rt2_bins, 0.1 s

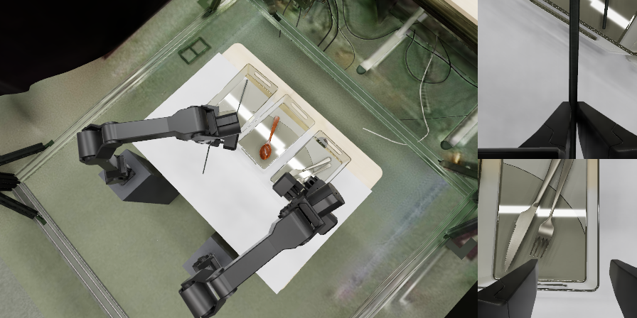R 377 -279 194, 46 0 -89, 0 -100 1, 43. L 310 64 142, 16 11 -98, 54 -84 0, 3. Camera 207 -166 983, 14 13 -98, 70 -71 0

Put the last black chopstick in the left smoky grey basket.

0 128 128 128 128 128 128 123 144 130 129 129 125 108 255
